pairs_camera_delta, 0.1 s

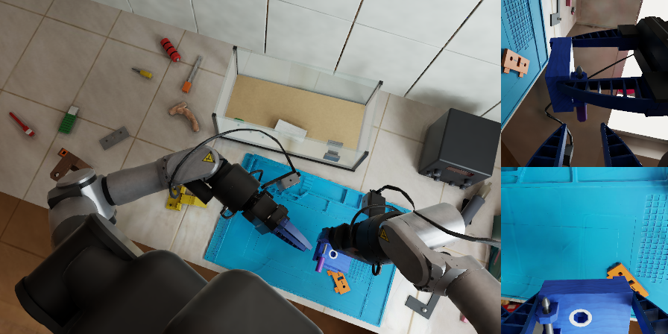R 190 181 933, -25 25 94, 91 40 14, 78. L 111 169 905, 76 65 -1, 22 -28 -94, 31. Camera 1055, 0 -27 -96

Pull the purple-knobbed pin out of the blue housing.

R: position x=+0 y=+0 z=+0 rotation rx=-0.1 ry=+0.0 rz=+0.0 grip=-41 | L: position x=+7 y=+14 z=-2 rotation rx=+0.6 ry=-0.6 rz=+3.3 grip=-1
